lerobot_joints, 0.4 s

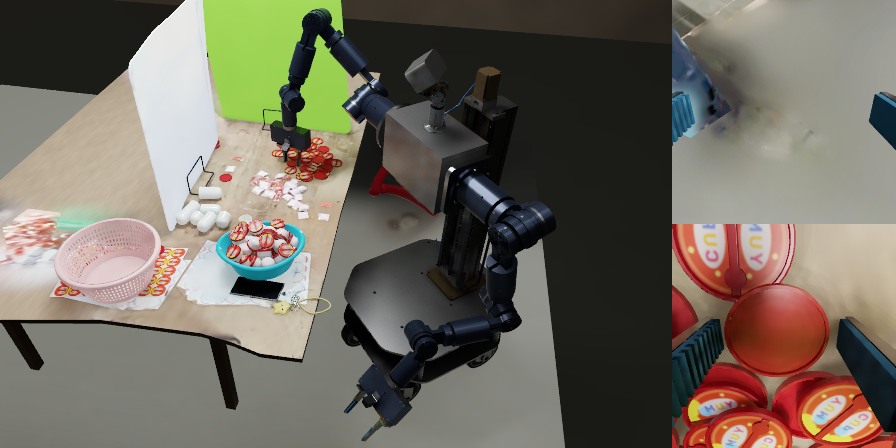R joints 55 53 66 116 142 -20 143, 293 -588 15, 0 0 -100, 54 -84 0, 58. L joints -77 -91 105 -102 20 45 -22, 567 424 -198, 73 2 -69, 2 -100 -1, 92. Torso joints 416. Base. Head -52 41. Camera 1003 1107 1266, -36 -67 -66, -88 47 0
{"right_j1.pos": 55.0, "right_j2.pos": 53.3, "right_j3.pos": 66.0, "right_j4.pos": 116.2, "right_j5.pos": 141.8, "right_j6.pos": -20.4, "right_j7.pos": 142.7, "right_grip.pos": 63, "left_j1.pos": -77.1, "left_j2.pos": -90.5, "left_j3.pos": 105.2, "left_j4.pos": -101.9, "left_j5.pos": 20.3, "left_j6.pos": 45.3, "left_j7.pos": -22.4, "left_grip.pos": 100, "t1.pos": 416.3, "forward.pos": 0.0, "left.pos": 0.0, "turn_left.pos": 0.0, "pan.pos": -51.5, "tilt.pos": 41.3}

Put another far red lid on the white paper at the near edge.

{"right_j1.pos": 54.8, "right_j2.pos": 53.3, "right_j3.pos": 66.1, "right_j4.pos": 116.2, "right_j5.pos": 141.7, "right_j6.pos": -20.3, "right_j7.pos": 142.7, "right_grip.pos": 41, "left_j1.pos": -77.1, "left_j2.pos": -90.5, "left_j3.pos": 105.2, "left_j4.pos": -101.9, "left_j5.pos": 20.3, "left_j6.pos": 45.3, "left_j7.pos": -22.4, "left_grip.pos": 100, "t1.pos": 416.3, "forward.pos": 0.0, "left.pos": 0.0, "turn_left.pos": 0.0, "pan.pos": -51.4, "tilt.pos": 41.2}
